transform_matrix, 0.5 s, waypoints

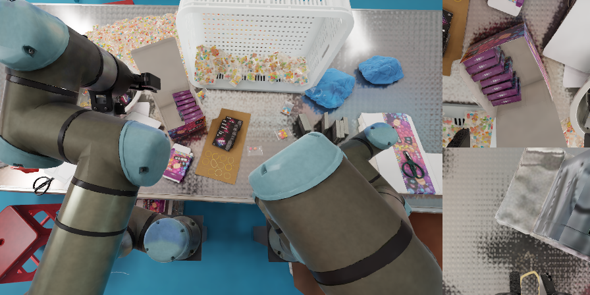R 274 -382 40, 0 0 -100, -94 -34 0, 18. L 372 269 417, 46 1 -89, -2 100 0, 88. Camera 34 38 852, 37 2 -93, 1 -100 -2
right matrix: 0.341 -0.940 0.000 0.274 -0.940 -0.341 -0.001 -0.382 0.001 0.000 -1.000 0.040; gripper: 0.018
left matrix: -0.888 -0.015 0.459 0.372 -0.014 1.000 0.006 0.269 -0.459 -0.002 -0.888 0.417; gripper: 0.088

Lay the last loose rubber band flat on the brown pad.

right matrix: 0.348 -0.937 0.001 0.274 -0.937 -0.348 -0.003 -0.374 0.003 0.000 -1.000 0.061
